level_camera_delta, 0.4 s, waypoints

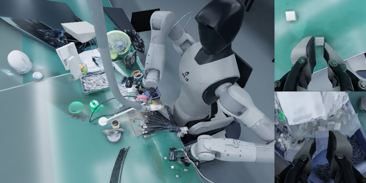R 8 1070 776, -36 89 26, 23 -18 96, 17. L 254 1099 307, -30 95 4, 13 0 99, 12. Camera 1121, 0 81 58, 100 0 0

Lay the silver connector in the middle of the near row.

R498503502500500500499 L501502499500500499488
